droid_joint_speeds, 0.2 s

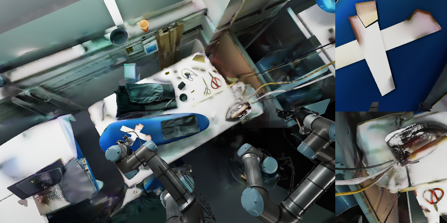R joints 44 -127 111 -96 -70 -42, 375 -367 426, 49 -2 -87, 0 100 -2, 88. L joints 119 -93 104 -101 -90 -95, 344 644 256, 0 0 -100, -83 -56 0, 49. Camera 391 354 1364, 12 -3 -99, -22 -98 0

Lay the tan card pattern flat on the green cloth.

[0.00, 0.00, 0.00, 0.00, 0.00, 0.00, 0.00, -0.09, 0.10, -0.15, 0.07, 0.02, -0.59, 0.44]
